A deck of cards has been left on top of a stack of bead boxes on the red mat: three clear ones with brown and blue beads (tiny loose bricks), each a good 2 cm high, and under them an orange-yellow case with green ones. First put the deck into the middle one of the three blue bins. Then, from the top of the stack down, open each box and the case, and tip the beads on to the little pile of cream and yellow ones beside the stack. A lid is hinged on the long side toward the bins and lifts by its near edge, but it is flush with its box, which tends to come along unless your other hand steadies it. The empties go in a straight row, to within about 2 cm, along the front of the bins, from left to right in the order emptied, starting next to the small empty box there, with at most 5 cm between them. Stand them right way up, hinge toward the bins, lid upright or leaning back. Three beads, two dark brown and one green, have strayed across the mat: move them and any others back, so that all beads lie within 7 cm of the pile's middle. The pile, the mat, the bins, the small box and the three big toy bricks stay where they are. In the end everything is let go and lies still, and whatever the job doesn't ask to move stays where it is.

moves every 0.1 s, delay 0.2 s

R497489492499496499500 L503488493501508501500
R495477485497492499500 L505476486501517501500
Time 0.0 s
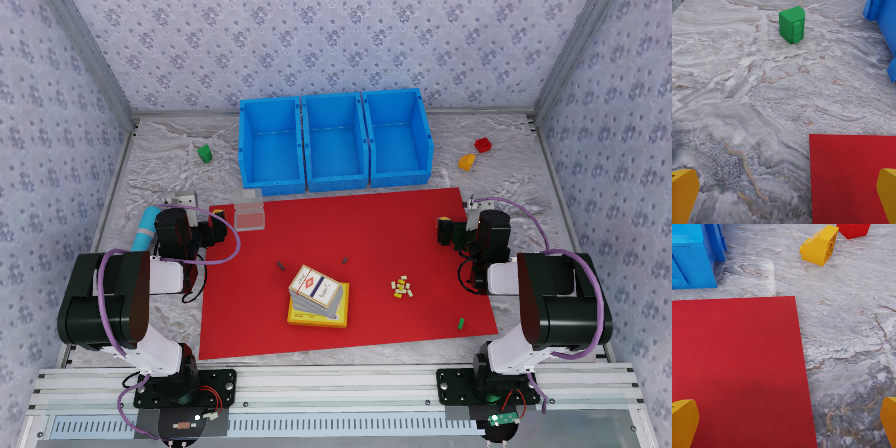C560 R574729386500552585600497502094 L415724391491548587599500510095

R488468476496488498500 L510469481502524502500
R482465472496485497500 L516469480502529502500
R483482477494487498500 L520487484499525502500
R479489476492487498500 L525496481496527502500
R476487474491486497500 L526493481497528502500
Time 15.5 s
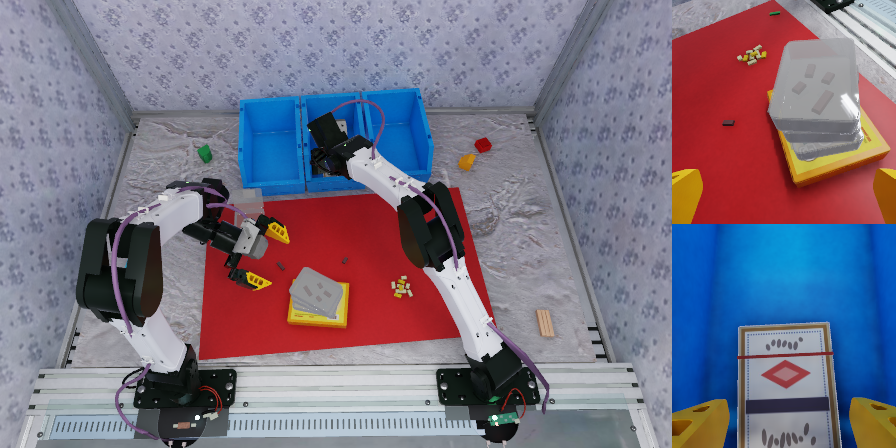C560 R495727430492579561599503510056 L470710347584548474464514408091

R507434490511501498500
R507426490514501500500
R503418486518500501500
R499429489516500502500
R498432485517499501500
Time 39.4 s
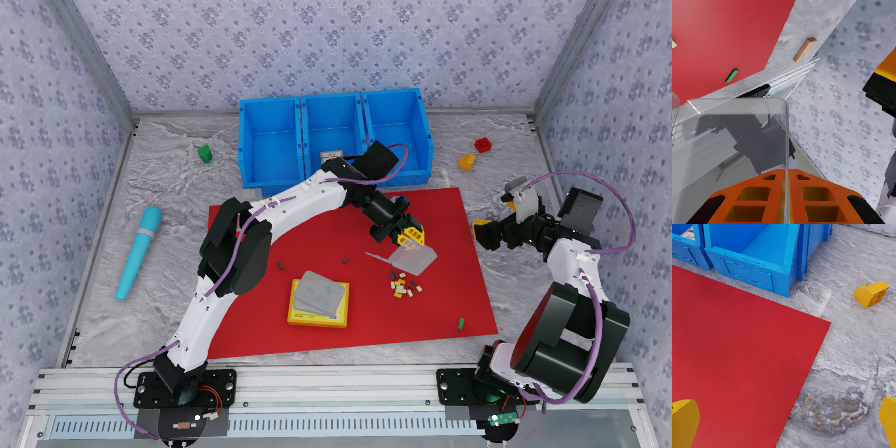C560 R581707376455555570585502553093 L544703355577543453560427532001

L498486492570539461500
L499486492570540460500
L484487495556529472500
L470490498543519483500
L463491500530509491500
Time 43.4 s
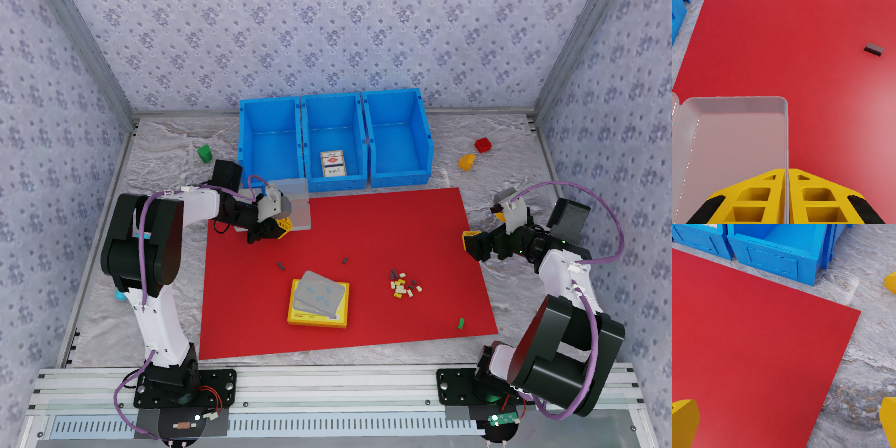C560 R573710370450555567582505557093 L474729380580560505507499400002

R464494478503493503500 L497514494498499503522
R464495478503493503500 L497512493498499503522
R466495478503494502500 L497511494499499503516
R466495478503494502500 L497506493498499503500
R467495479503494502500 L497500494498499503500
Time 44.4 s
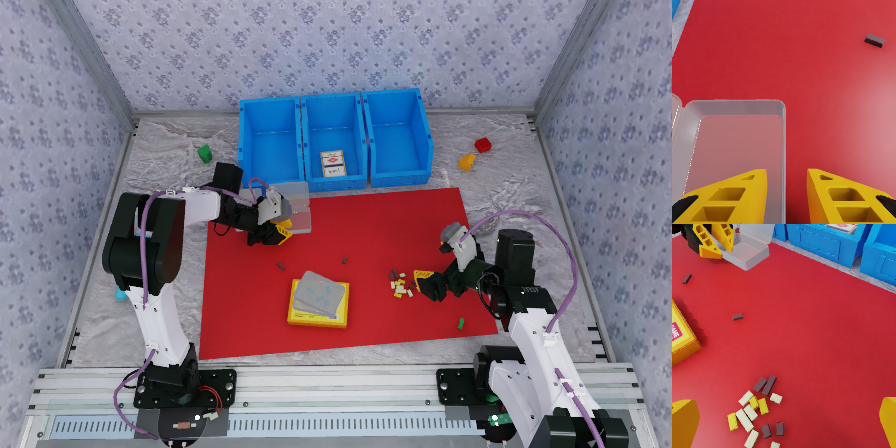C560 R542710348432550553565508576093 L473730378579561503507496400021

R469493486504498503500 L499454474505511497517
R470493488505499504500 L501462461503515496510
R470492491505500504500 L502468453502518494518
R468491492506500505500 L503471449502519493518
R468488494507501506500 L503473447503519492510
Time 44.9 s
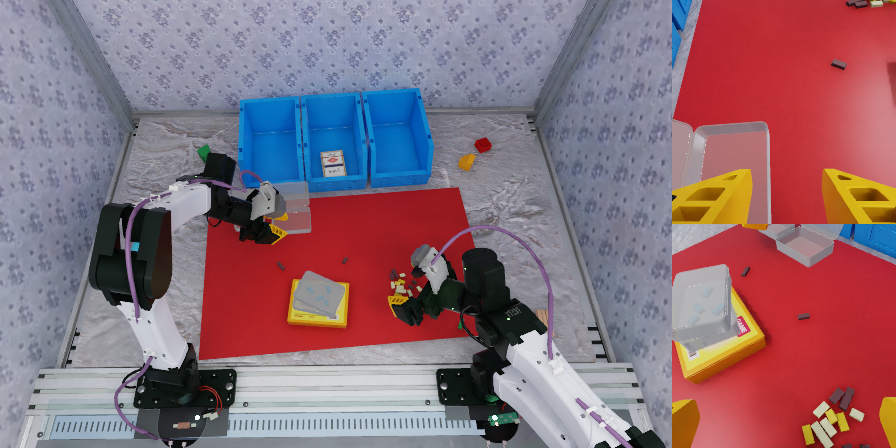C560 R526713336424550542553510584093 L472718371580560497495503400049

R466489496507501506500 L504479443502519492518
R465490499507502507500 L505486439501520492518
R466490501507502507500 L505489441500519492509
R475485506507504508500 L504490453499514494500
R477481511508504510500 L509491459500513494518
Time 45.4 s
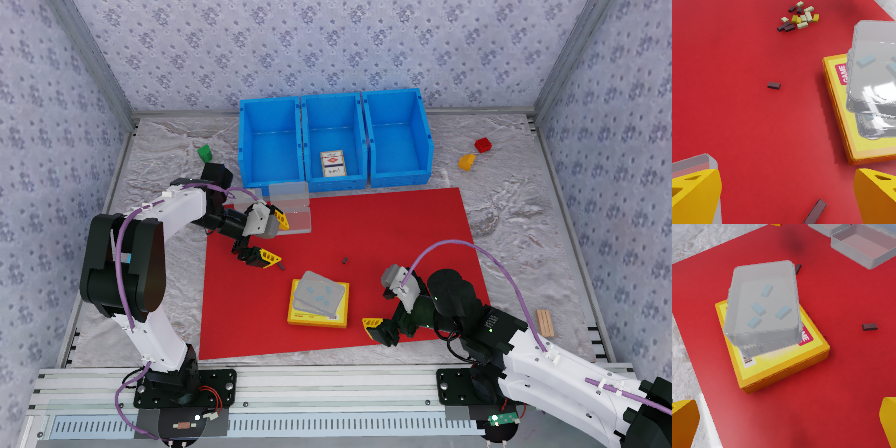C560 R513717327421551534545510589093 L471715356582555484475510404070

R477482513508504511500 L512492464500512494518
R476484511507502510500 L513494466499511495510
R478485509507501509500 L511495469498509495500
R481482509507501510500 L509495472497508496500
R482479508507501511500 L508495475497507496500
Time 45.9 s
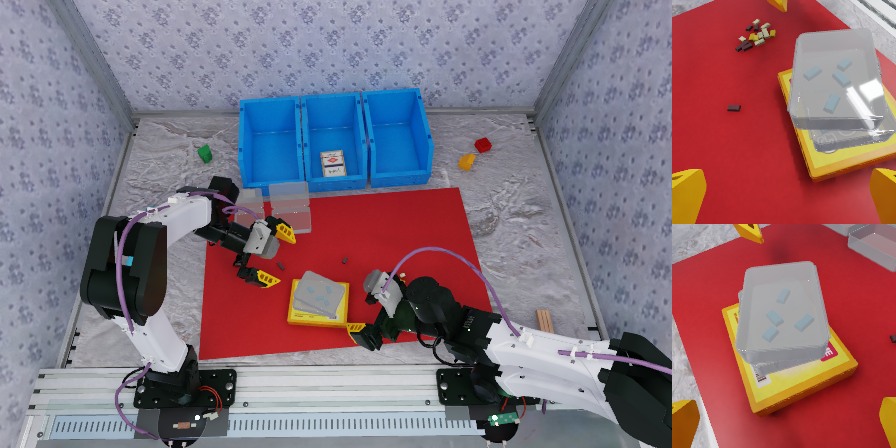C560 R508720328421551534545510589093 L474716349582553477464514408087

R483480507506500510500 L508494477497506497500
R484483506506500509500 L507496476496506497500
R484484506506500508500 L507497476496505497500
R485483505506500508500 L506496478496505497500
R488481506505501508500 L505495481496504497500
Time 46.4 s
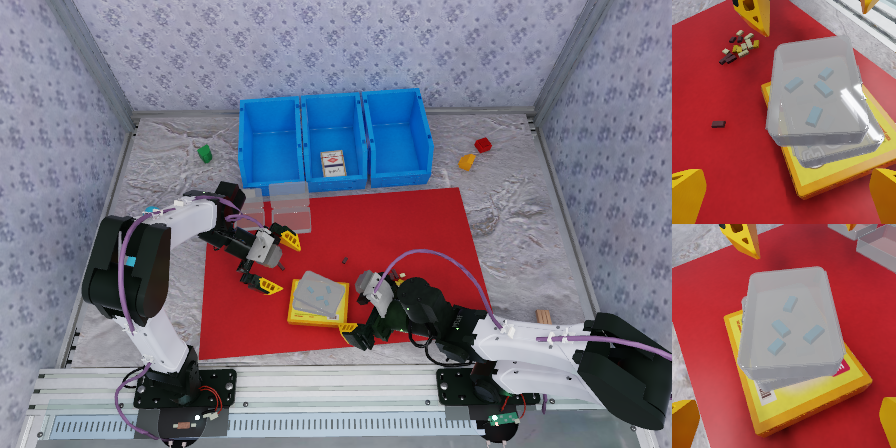C560 R503721328419548533543509590093 L476717345581552472459516410087

R490480507505502508500 L505494485496503498500
R492480507505502508500 L504494486496502498500
R492482506505502507500 L504494486496502498500
R493482506505501507500 L503494486495502498500
R494485505504501505500 L502495487496501499500
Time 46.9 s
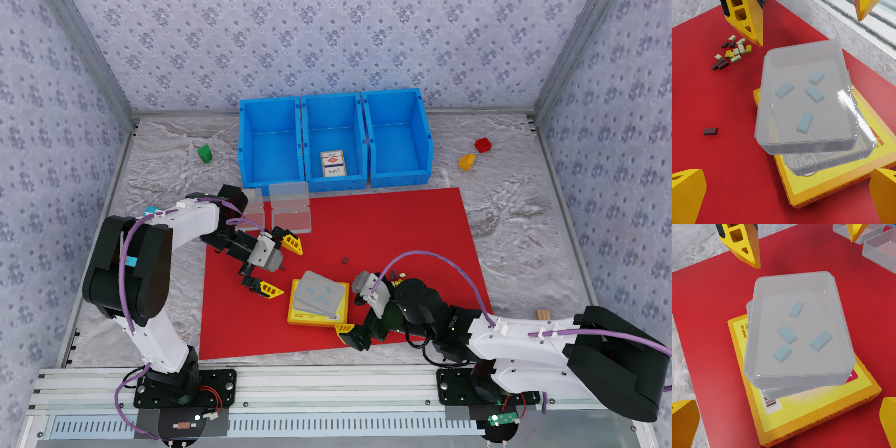C560 R502719329418545534542509590093 L476717344581550471457517411087

R496488504503501504500 L501495490496501500500
R497492503502501503500 L500496493
R497494502 L500495497
R498496501 L500496499
R499498500 L500497500
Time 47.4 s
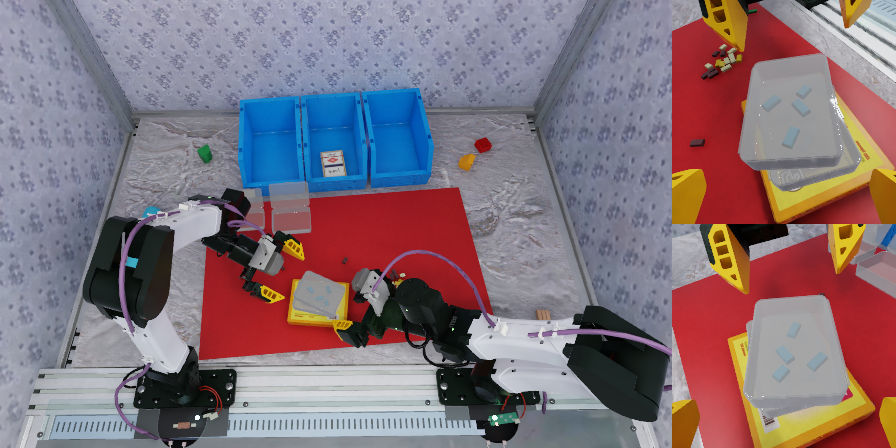C560 R501716330416541537543508590093 L477716341581549467456513411087

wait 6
L500500502
hold
hold
hold
L500500502
R495506504500500499500 L505507501
R490510509501500498500 L510513500
R486514512503500498500 L517517496
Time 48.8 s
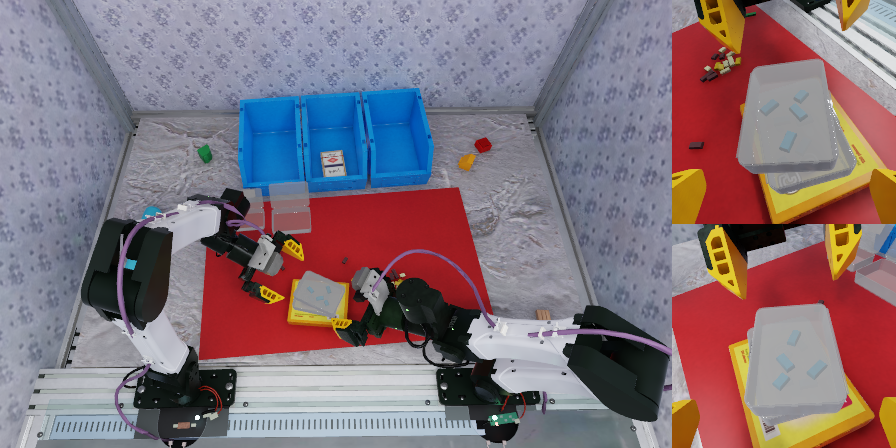C560 R500716330416540537543508590093 L477716340581549467456514411087

R484510514507500499500 L522520493
R486503514508500502500 L522518492500498499495
R489500513508500504500 L522512495502497499495
R493496511507500504500 L516505501503497498495
R496495510507500504500 L510502504504497498495
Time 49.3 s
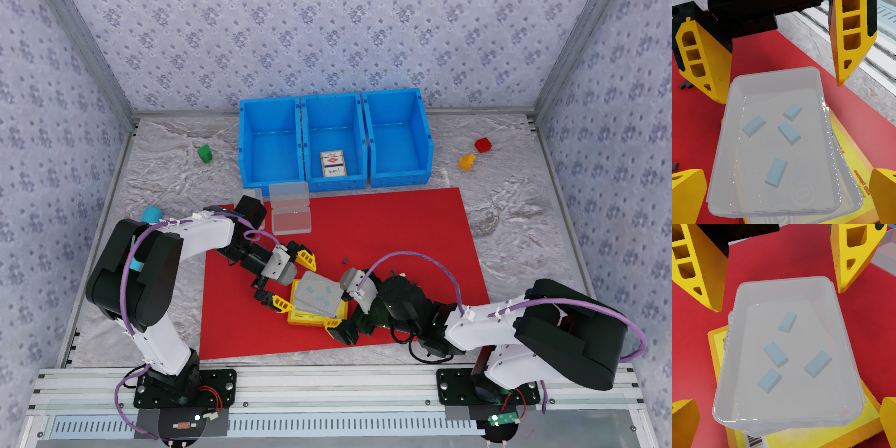C560 R496725333419546536544507590093 L484721335579549464453511412084

R498493508506499503500 L505502506503497498495
R498495506505499502500 L502503504502497498495
R500496504504499501500 L501503502502498499495
R499497503504499501500 L500503501502499499495
R500498503504499501500 L500502501503499499495
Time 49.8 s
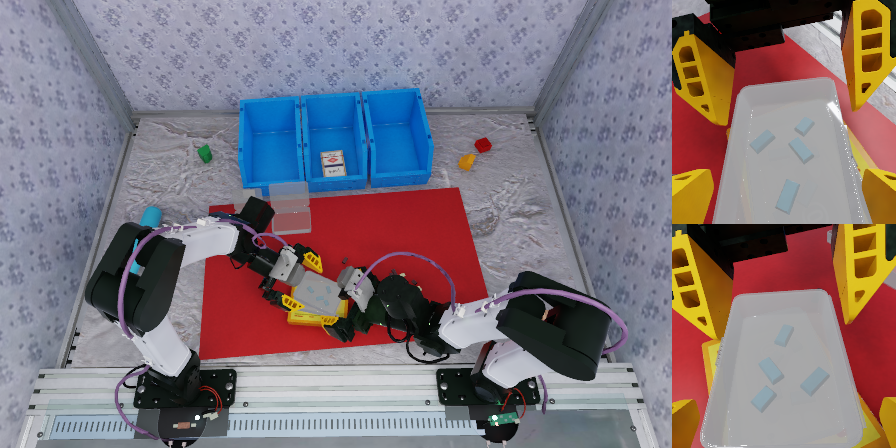C560 R495724335418543537544506590093 L487721336580549466455512411077

R500498503504499501500 L500502501502499499495
R501499502503499500500 L501501501502499499495
L501501502501500499495
R501502499 L500501501501500499495
R501502499 L500500500500500500495
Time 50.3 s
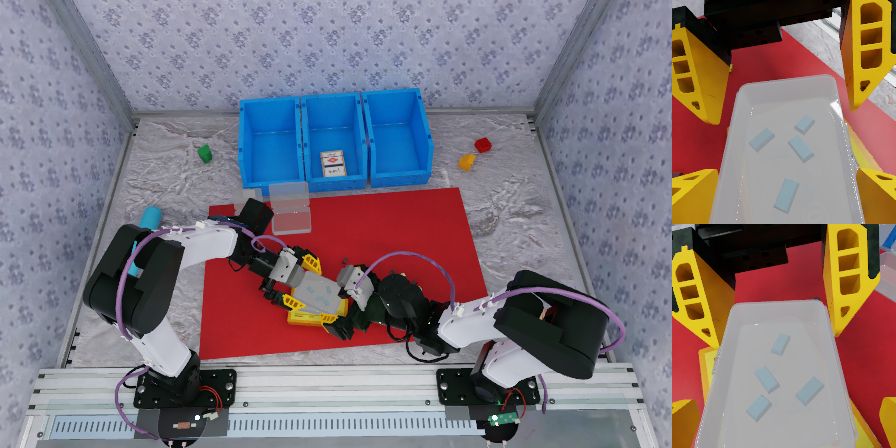C560 R494723336417541539543503590093 L487721336581549468456514411069

R502503499 L500500500500500500495
R502503499 L500500500500500500495
R502503499 L500500500500500500495
R501503498 L500500500500500500495
R504504503498500500500 L500500500500500500509
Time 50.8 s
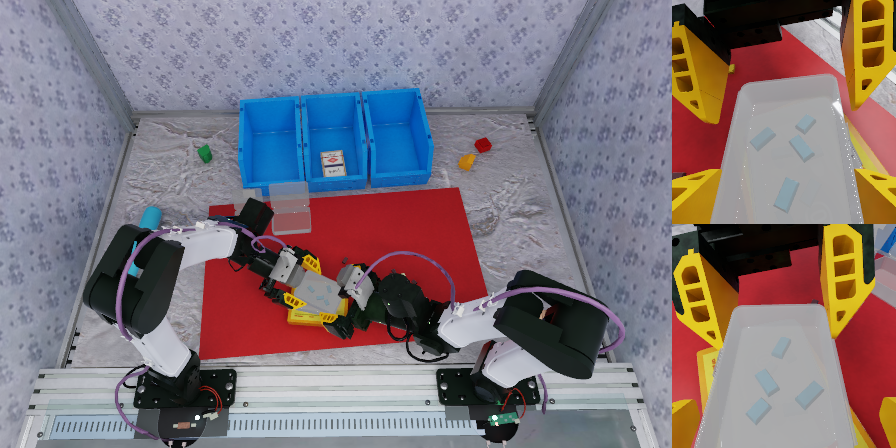C560 R494723336417541539543502590093 L487721337581549468456515411067

R507505509496500501500
R508506513494499502500
R508505512493498503500
R507504512495500502500 L498501497
R507503512497502500500 L497502495498501502500
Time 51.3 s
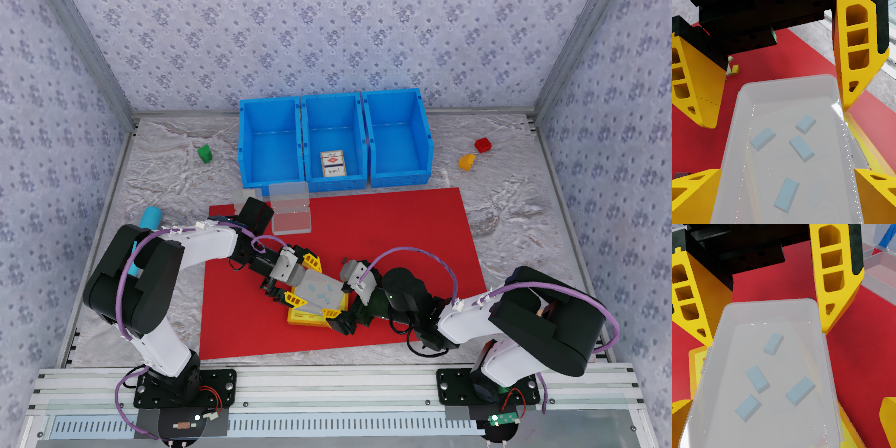C560 R496724338415540534540508591093 L488721338582548470457517411067

R506500511497504500500 L497503495497501503500
R505498510497505500500 L497503495498501503500
R505496510496505500500 L496504495498501503500
R505494510494506500500 L497504496498501503500
R505491511494506501500 L497503497498501503500
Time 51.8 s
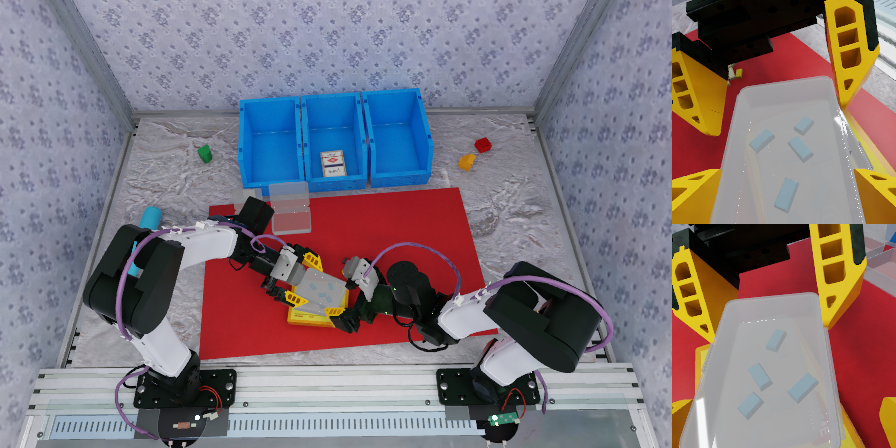C560 R496724338413539530537511592093 L488720338583547469457517411067

R505488512494507501500 L497504497
R505486513495507500500 L498504498
R506484513496508500500 L498504499
R506479514502508498500 L499504499
R505476515507508496500 L499504500
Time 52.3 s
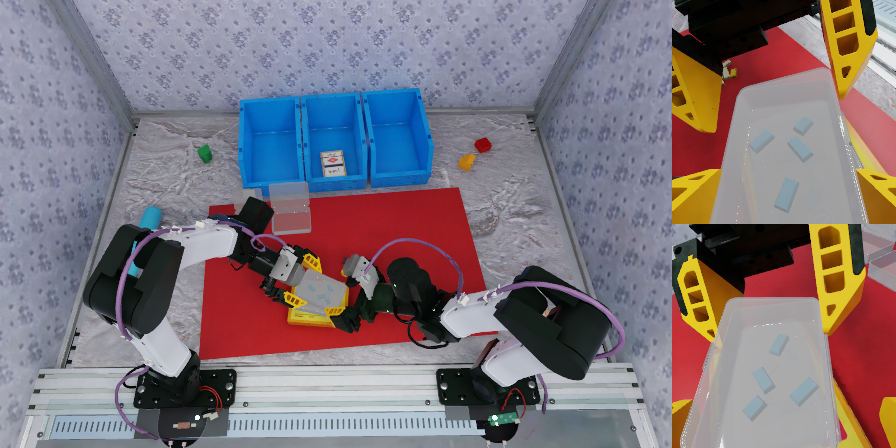C560 R496721337412540527535516592093 L487720337582548468456515411067

R506474517513508493500 L500504501
R507474520519508490500 L500503502
R508475522520508490500 L500503502
R508477523519508491500 L501503502
R508480522515508493500 L501503502
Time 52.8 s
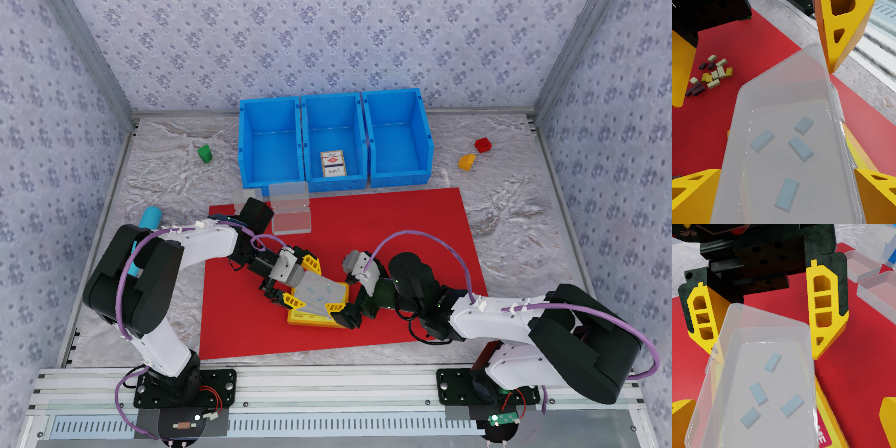C560 R497714338414541531536503593093 L487720336581548467456513411068

R509482524513509494500 L501502502
R510484525511510495500 L501502502
R511484527510510496500 L501502502
R512484528509511497500 L501502502
R513486529507511497500 L501502502
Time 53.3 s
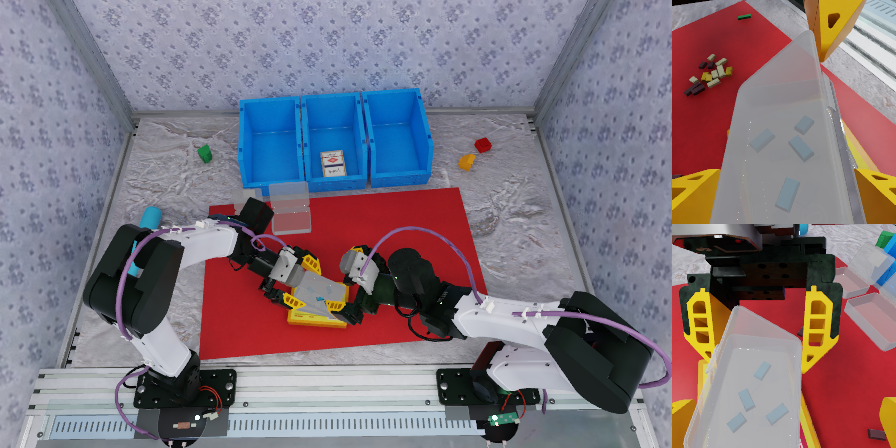C560 R497712340415541533533492594093 L487721336581549467456513411068

R514489528506511497500
R514492525505511497500
R513493523505511496500
R513494522504511496500
R512495522504511496500
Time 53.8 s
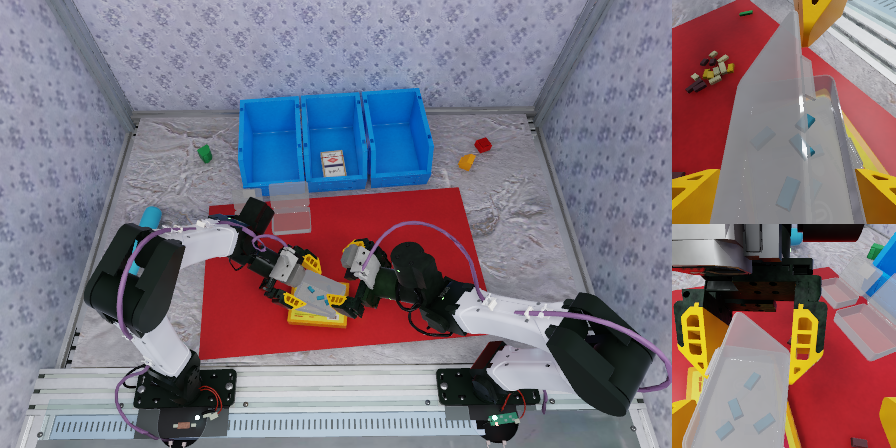C560 R497709342415539534533489594093 L487721337581549468456514411068

R512495521504511496500
R512495521504512496500 L500499500500500499509
R512496520504511496500
R511497519503511497500
R509500515503509497500
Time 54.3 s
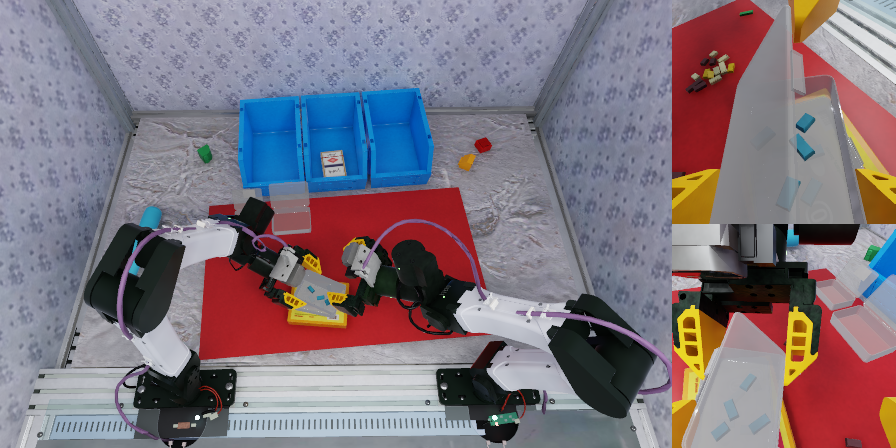C560 R498707345416539538536487592093 L487721337581549468456514411069

R506504507501506497500
R502505500
R498503495
R496501493498497501500
R495499492498496502500
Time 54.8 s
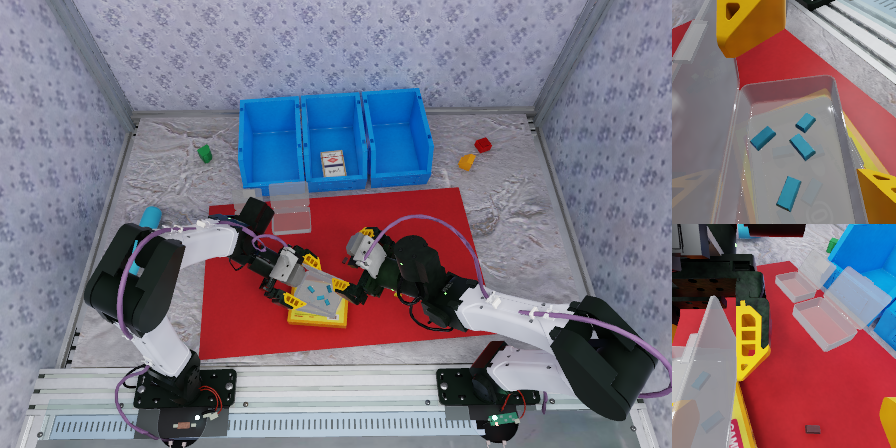C560 R502708350422541548545482588093 L487721337581549468456514411069

R495499493498496502500
R496499494499496502500
R496499494499497502500
R497499495499497502500
R497499496499497502500
R497499496
R498499497
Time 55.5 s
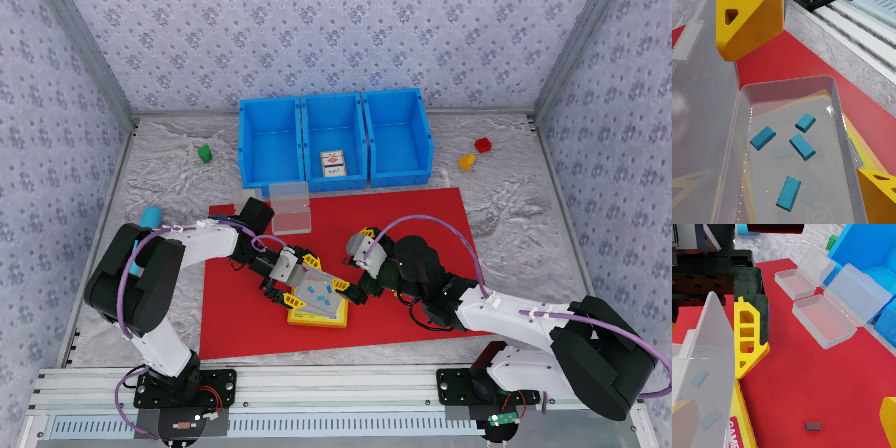C560 R501708349422541546544483588093 L487721337581549468456514411069

R499499498
hold
hold
hold
hold
